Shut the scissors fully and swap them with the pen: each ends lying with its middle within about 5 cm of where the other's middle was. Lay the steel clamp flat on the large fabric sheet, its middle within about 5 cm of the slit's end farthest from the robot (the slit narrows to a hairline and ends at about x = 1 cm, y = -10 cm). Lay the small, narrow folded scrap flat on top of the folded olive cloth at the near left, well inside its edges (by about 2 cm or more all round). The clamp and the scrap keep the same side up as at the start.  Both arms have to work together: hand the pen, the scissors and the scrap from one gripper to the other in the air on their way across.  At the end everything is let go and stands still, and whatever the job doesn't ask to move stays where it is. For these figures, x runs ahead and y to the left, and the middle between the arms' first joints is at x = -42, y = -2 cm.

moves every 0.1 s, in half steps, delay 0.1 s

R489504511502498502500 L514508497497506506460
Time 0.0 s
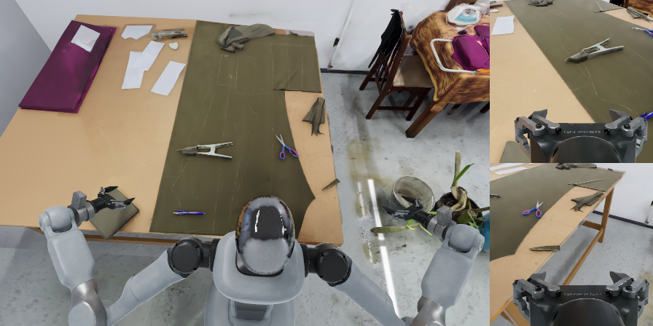C560 R660776365465560572590500544103e634748241 L371778377543561567585500447102e385746252

R478508522504496502500 L529514494493510509460
R461514537506492503500 L549522494487518511460e486446499
R452516546506490505500e515484513 L559526493485522513473e479428506
R448518548506490505500e517480516 L561530491483524515485
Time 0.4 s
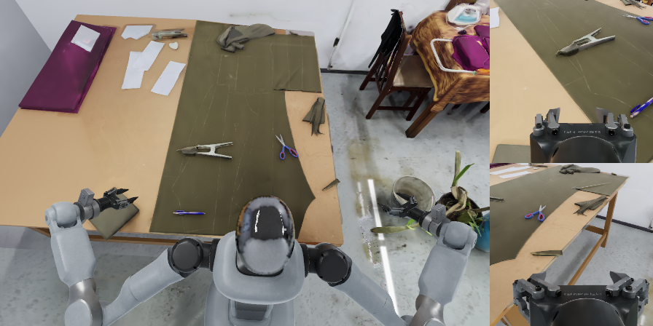C560 R655778371461556573588500547103e634749242 L378781376544568559580501439057e383740252

R450524544504490502500 L561528489483522515494
R448522544506490505500 L565528492484524517500
R448518546508490505500 L565528490487524515500e484456523
R448518546506490505500 L565526490487524515500e484458527
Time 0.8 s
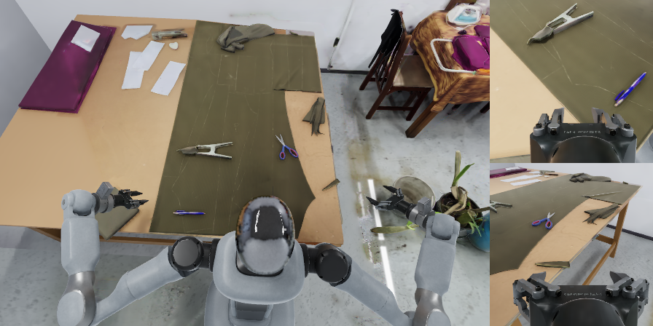C560 R645782380455552573585500553103e638747246 L390788374544579543569502427047e380732256

R448518546506490505500 L561528489486526517500
R448518546506490505500 L565528490489528515500
R450520546506490505500 L565528488491528513500
R450518546504490504500 L563526487491530513500
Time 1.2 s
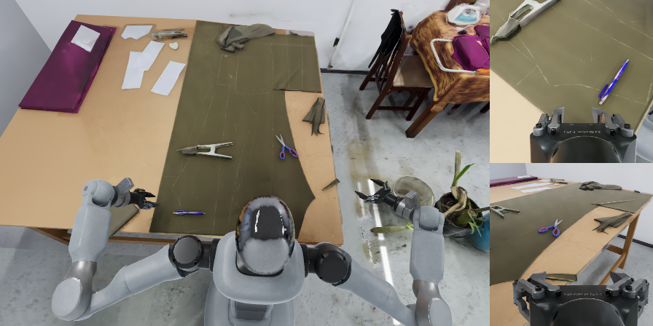C560 R634785390448547572581500558103e641746252 L402794372541587528554502416047e376726263

R452520544504492504500 L563526487493532513500
R452518544504494502500 L562524485495534510500e487508537
R452520544502494502500 L560522483497536506500e489512537
R448518544502492502500 L554518485500536500500
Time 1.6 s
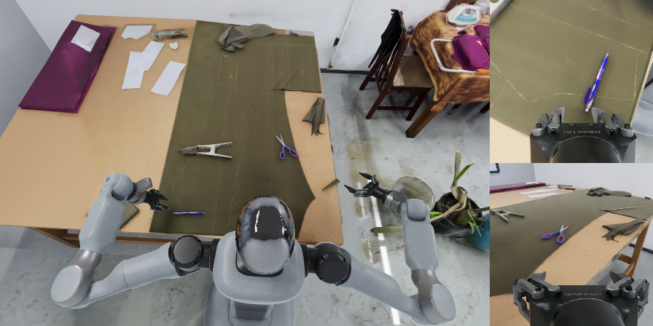C560 R623789401443542571578500563103e646742262 L416799369538591514530502405047e373726271

R448520544500494500500 L544514484500536496500
R452520542 L532510483501532490500
R448516542498496500500 L523508484499530486500
R444516541 L513506487499524490500
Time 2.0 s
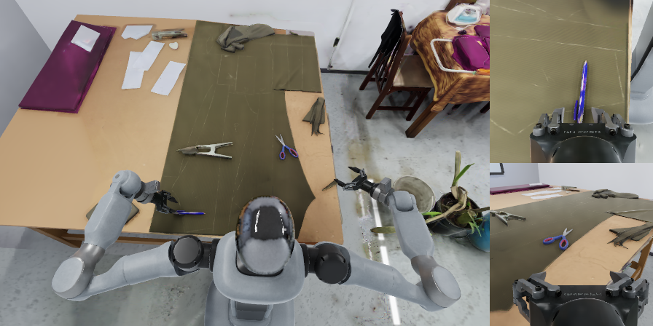C560 R615792409442542570577500564103e650736271 L423801366545589506507503400047e372726275

R446518542498496498500 L509504493499518492500
R444520539496496496500 L505502494498508496500
R447520538494498495500
R445520535492500495500 Le500510500
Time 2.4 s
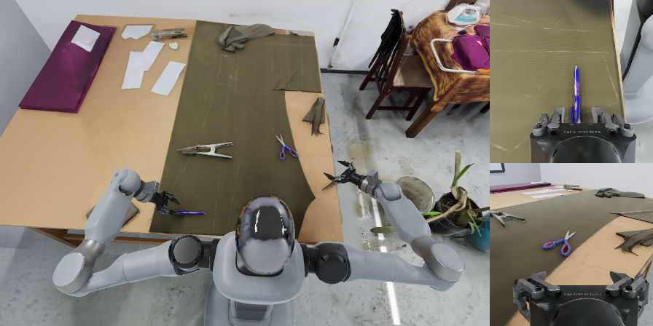C560 R604794419441543569576500565103e653724286 L425801365550587500497502400047e371726278

R445520535493500493500 Le500510500
R441518537491500493500
R441516537491502493500
R441512537489504491500
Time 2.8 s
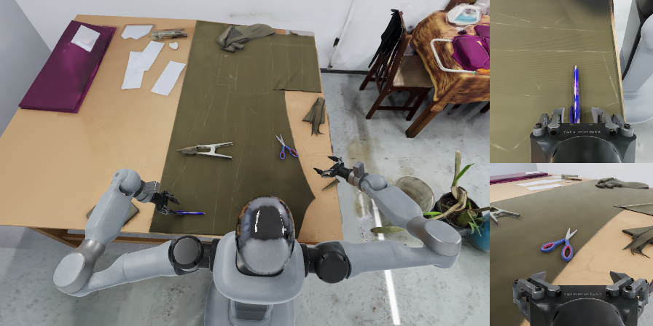C560 R594797427445549567578500563103e652715301 L425802365550587500497502400047e371727278

R441512537487506489500
R438508539487508489500
R437508537485508489500
R437508533481510486500
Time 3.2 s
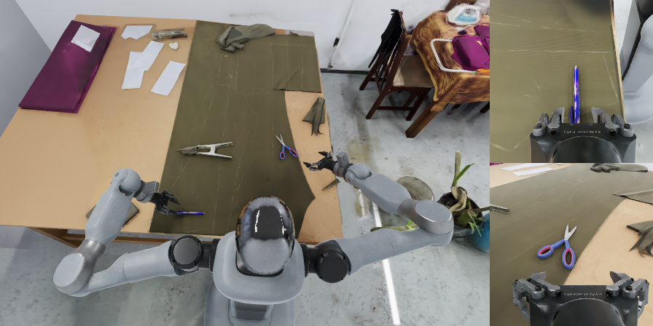C560 R583800436454560566582500557103e648707316 L425802365550587500497502400047e371727278

R437506535479514484500
R433502534477514486500
R439502533477512488500
R464500525487508491500
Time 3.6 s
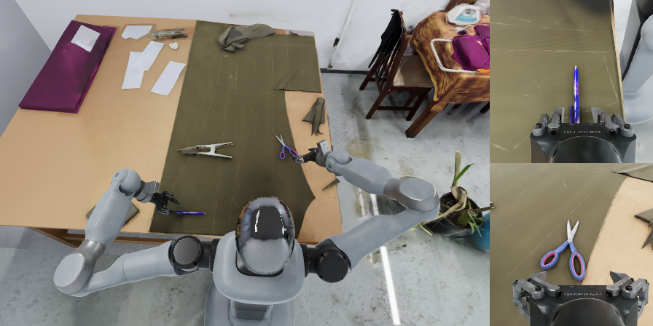C560 R571802442468575558588501548103e639700333 L425802364550587500497502400047e371727278

R472500522491508491500
R474506518487510493500
R468498521488506495500
R480498518490506495500
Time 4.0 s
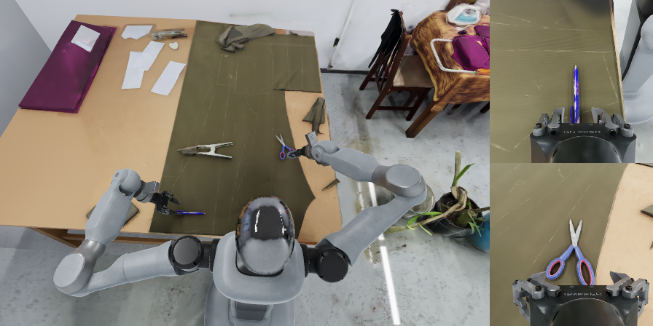C560 R564802446476582552591501541103e629696344 L425802364550587500497502400047e371727278

R487500515494504495500e461474529
R489500513496504496500e462472525
R495500510494504495500
R495500510494504495500
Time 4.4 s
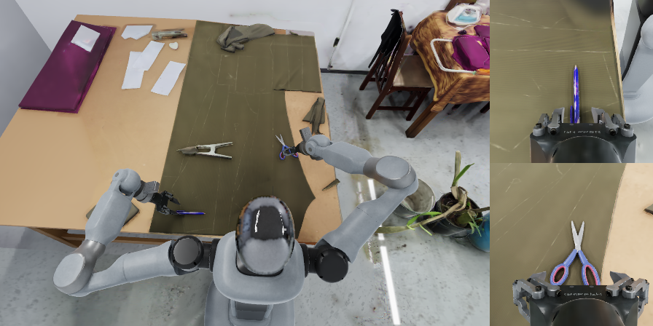C560 R561802448479585549592501538103e623693349 L425802364550587500497502400047e371727278

R493498511
R489498509496502498500e466478517
R491502507494504497500e462474517
R499498508
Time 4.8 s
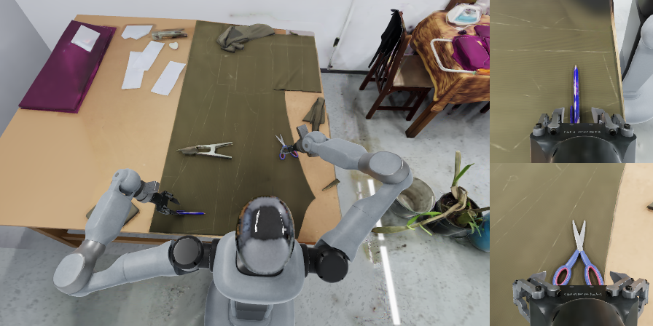C560 R559803449482587546593501536103e619690352 L425802364550587500497502400047e371727278

R504498504
R504500502
hold
hold
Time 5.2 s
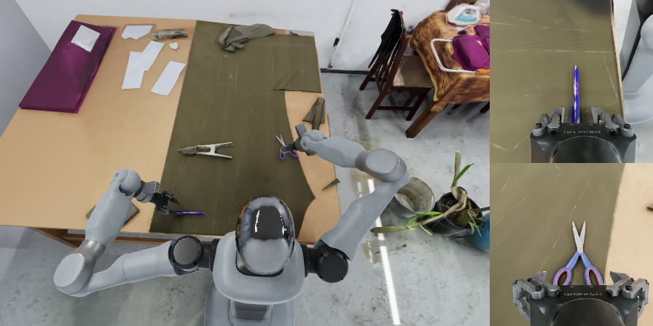C560 R559802450483587546593500536103e616689353 L425802364550587500497502400047e371727278

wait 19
R499514510 L510512501
R496528520 L520526500
R492544527 L528536496
R489544529 L530536497
R492536525e467514529 L528532496
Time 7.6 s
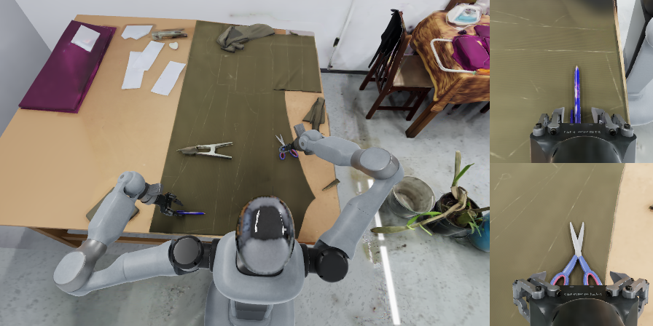C560 R559808454483587546594500535103e613692357 L428807365550587501498502400047e371727279

R492528521e470506523 L520526498
R499526516 L514520499
R499524510 L510516501e499512506
R497520508 L508514499e500514504
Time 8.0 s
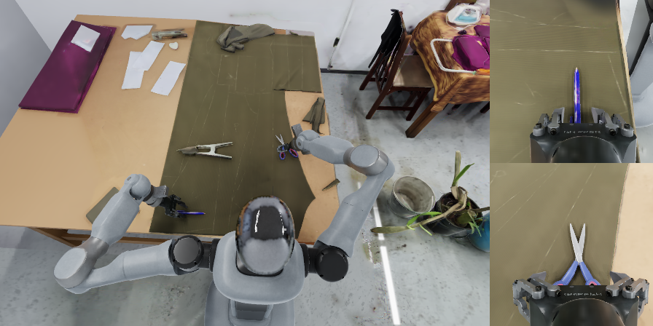C560 R557814458483587546594500535103e608695362 L432812364550587500497502400047e370726281

R497514508 L508508501
R498512504 L504508500
R498512504e485498507 L504508502
R496512502e483496507 L504508500
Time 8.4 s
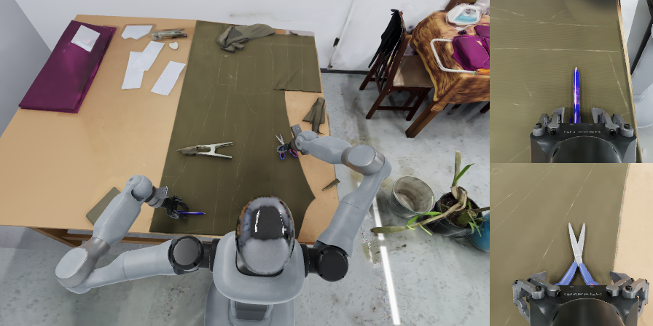C560 R557817459483587546594500535103e607697363 L433814364550587500498502400047e370728282

R500510502 L504510500
R500510504 L504510500
R500508502 L504506500
R498506498 L502504500
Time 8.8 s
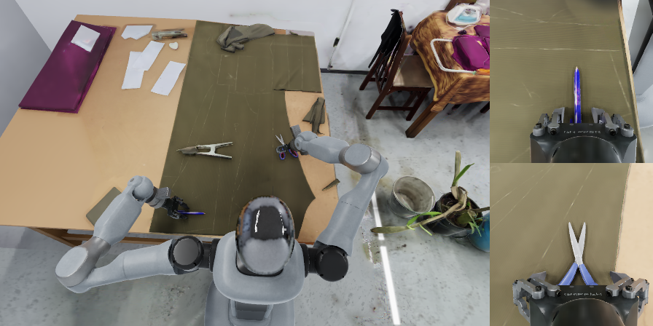C560 R557818460483587546594500535103e605697364 L433815364550587500497502400047e370728282

L502504500
L500504498
L500504498
L500504498
L500504498
L500504498
R501496494500500500460 L502502498500500500460
R503488492500500500460 L504500498500500500460
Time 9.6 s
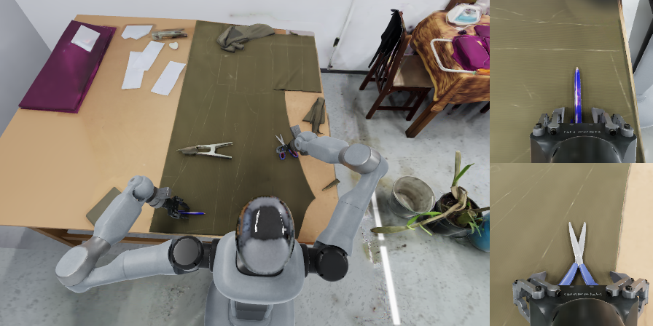C560 R556818460482587546593500536094e605696364 L434815365550587501497502400036e370728282

R507488491500500500460 L504500498500502500465
R513488485498500500460 L504498498500502500484
R511490489498500500460 L502498500500500500491
R504494496500500500460 L502498500500500500491
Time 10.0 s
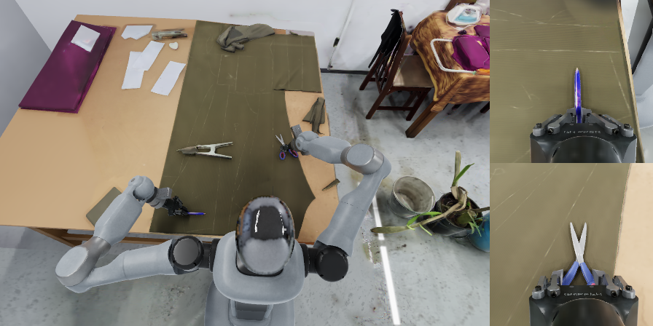C560 R557816459482587546593500536041e606695363 L434815364550587500497502400010e370728282

R502498498500500500468 L502498502500500500491
R502498500500500500477 L502500502
R502498500500500500477
R502498500500500500477
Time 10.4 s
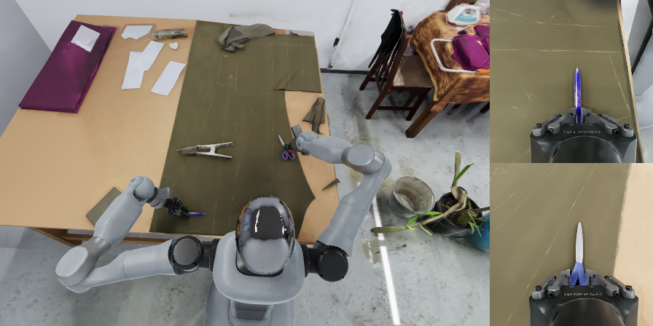C560 R557816458482587546593500536025e606694363 L434815364550587500497502400010e370728282

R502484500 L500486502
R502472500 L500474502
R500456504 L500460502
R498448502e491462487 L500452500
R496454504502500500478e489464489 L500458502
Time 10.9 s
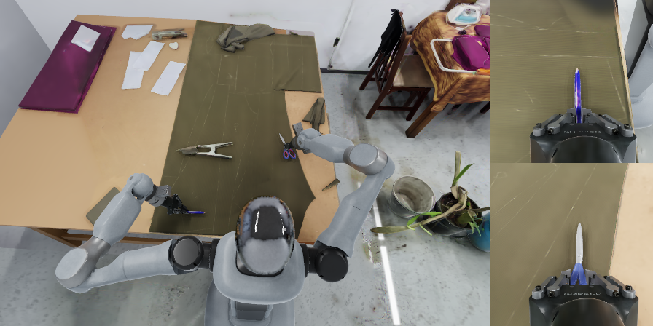C560 R558810458482587545593500536015e607691361 L434809364550587500497501400010e370728282

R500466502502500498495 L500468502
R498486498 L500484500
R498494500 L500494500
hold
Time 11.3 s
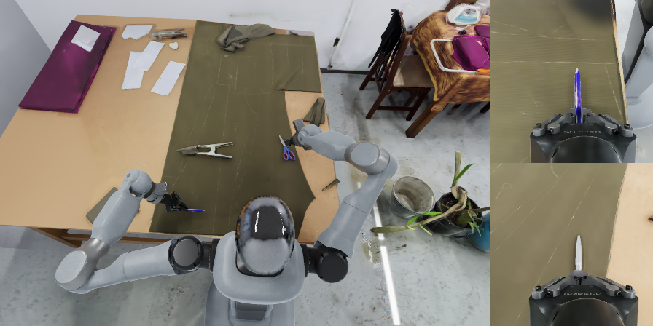C560 R557804458482587546593500536000e606686359 L435804364550587500497502400010e371729281

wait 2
R503500484500502500540
R507498468500502500540
R512498449498502500540
R515498443498504500540
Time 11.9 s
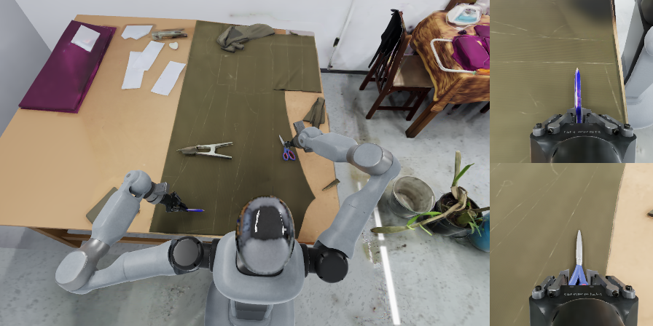C560 R558804454483587546594500535035e608685357 L434804364550587500497502400010e371729280

R510500459500504502540
R507500466500502502540
R509500467500502500525e508484483
R507498468500502500511e505484484
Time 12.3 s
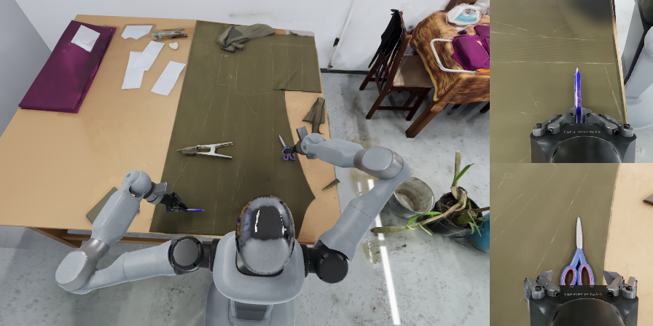C560 R561803446484587546595500532088e612682352 L434803364550587500497502400010e371729280

R506500472
R506500482
R505500486
R505500488
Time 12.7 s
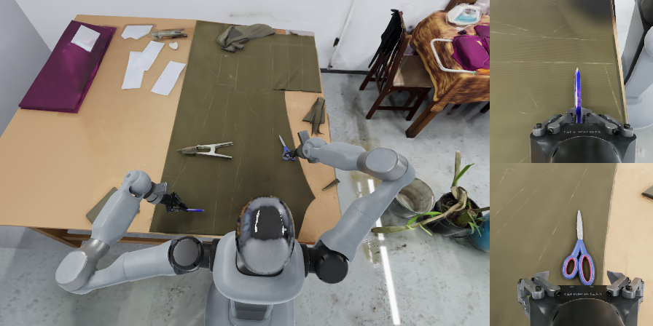C560 R562803441484587546595500532095e614680349 L434803364550587500497502400010e371729280

R505500488500502500500
R505500488
R503498488
R503500490
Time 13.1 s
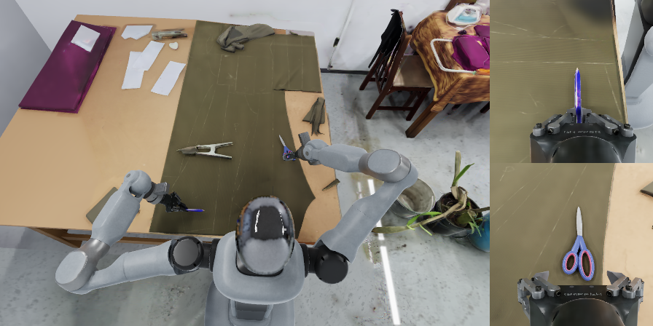C560 R562803438485587546595500531095e615680348 L434803364550587500497502400010e371729280

R502500496
hold
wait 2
R499510508
R499522516
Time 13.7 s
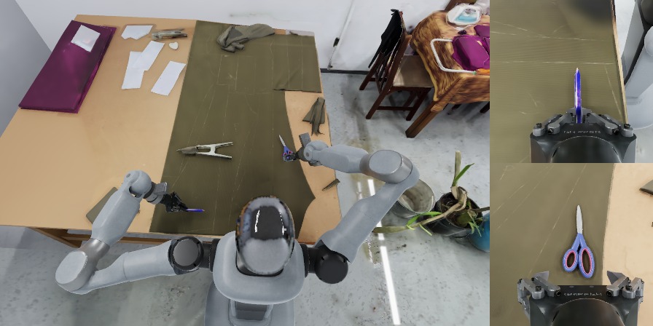C560 R563804438485587546595500531095e615680348 L434803364550587500497502400010e371729280

R496536524500498500500
R493540530500496500500
R491540529
R492536527
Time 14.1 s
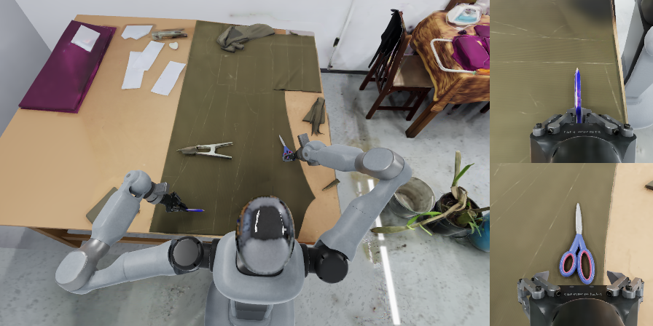C560 R562811442484587546595500532095e613684353 L434803364550587500497502400010e371729280

R492528519
R493522515
R493512509500498500460
R495504506500498500460
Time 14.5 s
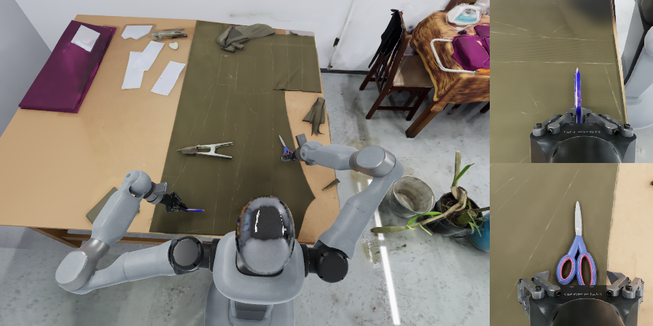C560 R562816445484587546595500532089e611688357 L434803364550587500497502400010e371729280

R498500504502498500460
R496500502500498500460
R496500500500500500460
R498500500500500500460
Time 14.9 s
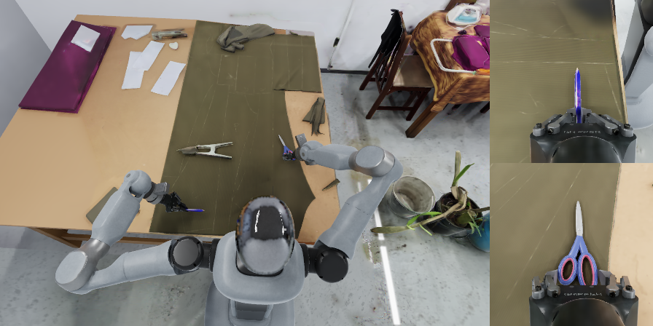C560 R561816446484587546594500533066e610688357 L434803364550587500497502400010e371729280

hold
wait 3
R498486500
R500474500
R500456502
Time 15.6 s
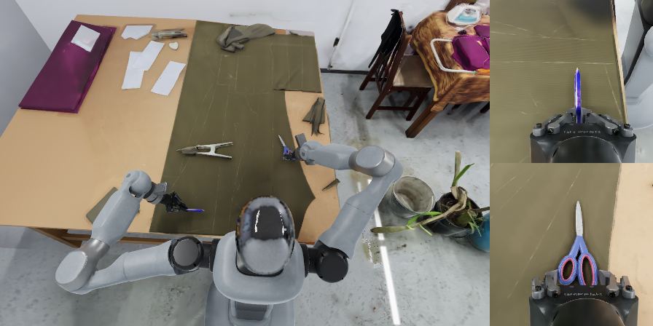C560 R561815446484588546594500533066e610688357 L434803364550587500497502400010e371729280

R500448502
R500454504e514484481
R500466502e511488485
R502482500
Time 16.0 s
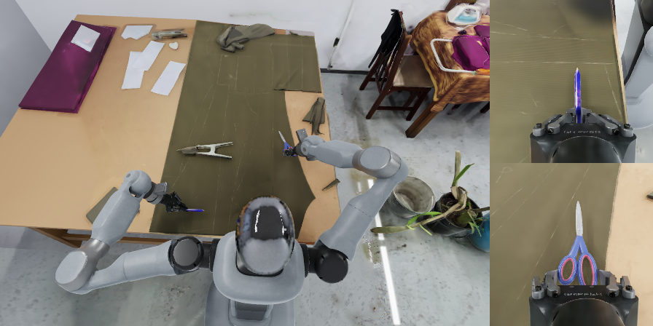C560 R561807446484587546594500533066e612684354 L434803364550587500497502400010e371729280

R502492500
hold
hold
R504500500
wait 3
R486500495500492500490 L513500513
R473502490500482500490 L526498526
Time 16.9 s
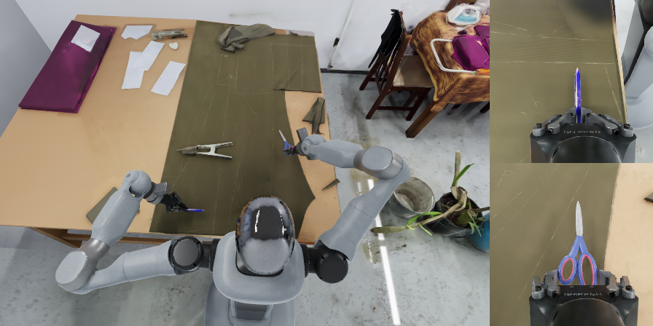C560 R560805446483587546594500534066e612683353 L435803364550587500497502400010e370729282

R455504482500472500490 L539496539
R444506477500464500490 L544498546
R438508473500462500490 L546498550
R440506475500464500490 L546498550
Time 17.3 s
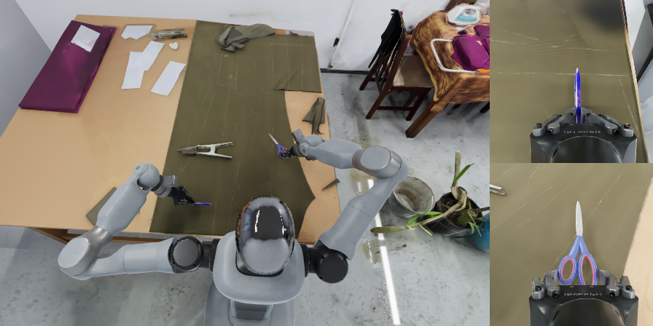C560 R551806442474587541584500554066e611683354 L443802373550587500497502400010e369727293

R438504477500464500490 L546496550
R438504479500464500490 L546496550
R441510481500466500490 L546498552500502500491
R445516483502468500490 L546498552
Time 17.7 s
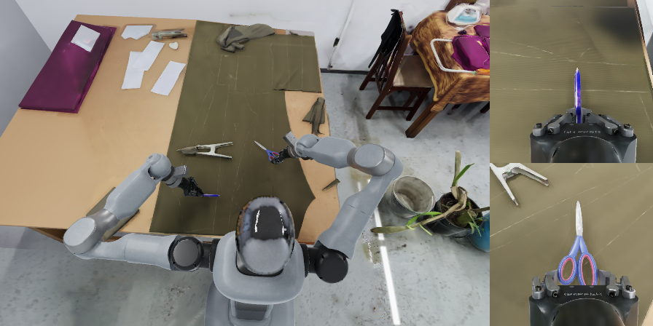C560 R539807437464587532567501574066e607683357 L453801383550586500496502400010e370725308

R461528489500476500490 L546498550
R473538492500484500490 L546500550
R486538497500494500490 L546500552
R494534497 L545496554
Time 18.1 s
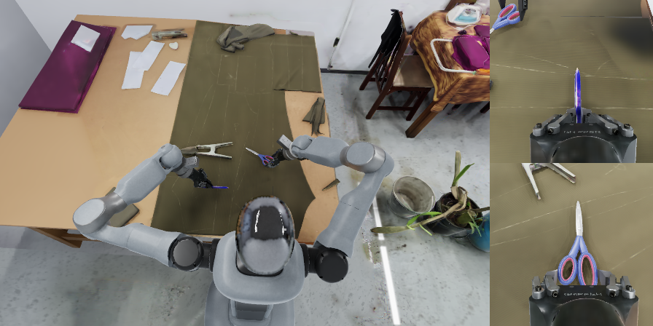C560 R532813434459587526555501584066e603687361 L465800395550586499496502400010e374722325

R500520502 L545496554
R500508502 L545496554
L545498554
Re508506499 L545496554500502500491
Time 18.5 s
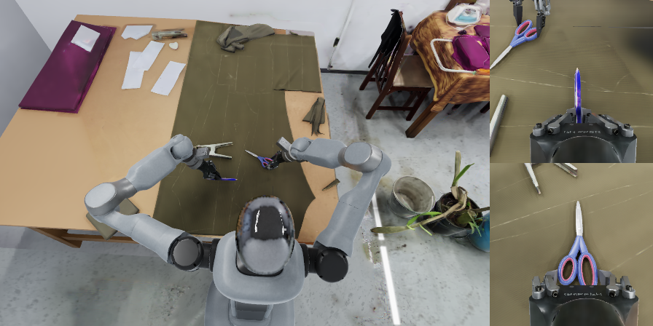C560 R532816434459587526555501583066e603689362 L474799404550586499496502400010e379720338

Re508508499 L545496554e541480564
L545496556e543478562
L543498556
L544498554
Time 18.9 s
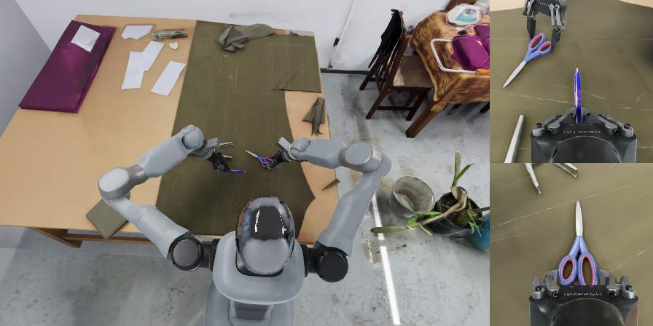C560 R532816434459587526555501584066e603689362 L484797414551586499494502400010e387717350

L545498554
L542498552
L525500536
L519500530e530484525
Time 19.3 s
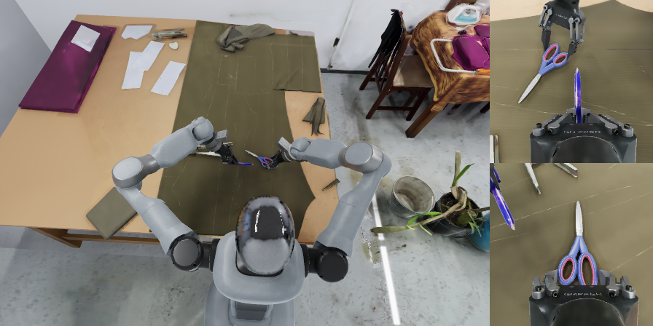C560 R532816434459587526555501584066e603690362 L493797424550586499494502400010e396716360

L524500528e532480525
L522500526
L514502523
L509502517
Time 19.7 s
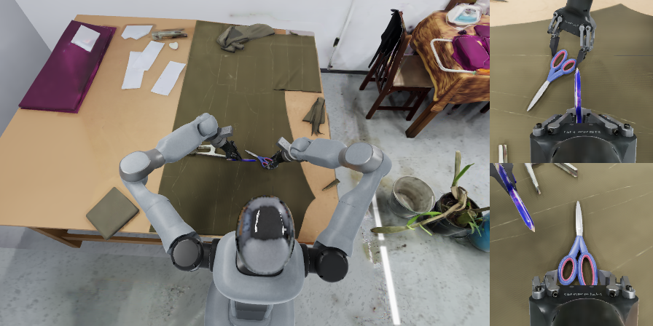C560 R532816434459587526555501584066e603690362 L497796429550586499495502400010e401714364

L509502511
L509502509
L511502509e517486512
L509502509e517484512
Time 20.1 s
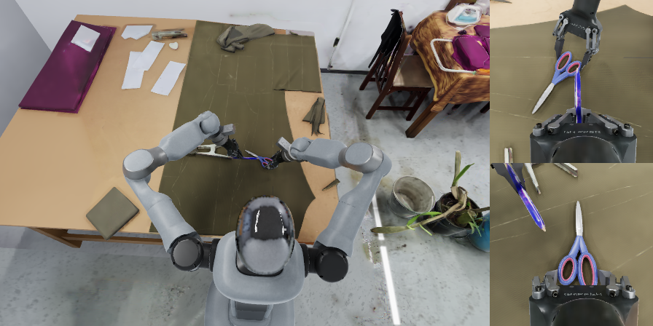C560 R532816434459587526555501584066e603690362 L499796431551586499495502400010e404713366

L505504512
L507502513
L505502508
L502504502
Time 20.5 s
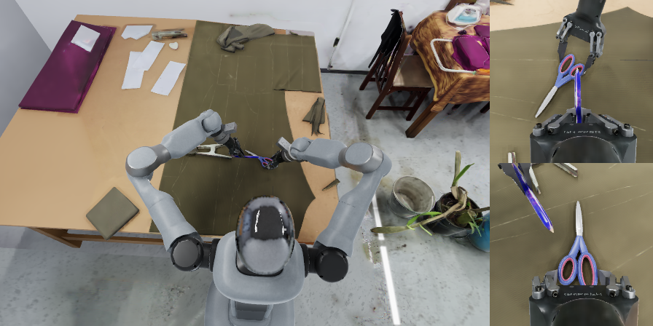C560 R532816434459587526555501584066e603690362 L501796433550586499495502400010e406711368

hold
hold
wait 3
R500500500500500500528
R500500500500500500528
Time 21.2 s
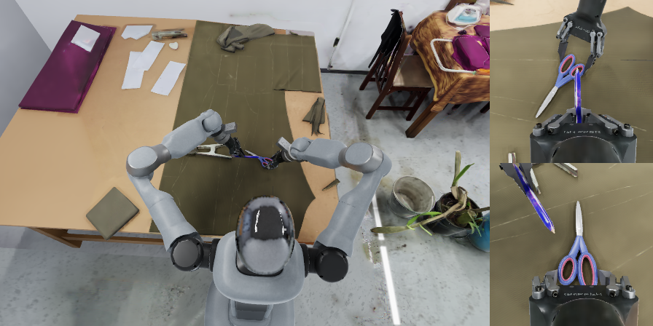C560 R532816434459587526555501584067e603690362 L501796433550586499495502400010e406712368

R500500500500500500524
R500500500500500500508
hold
hold
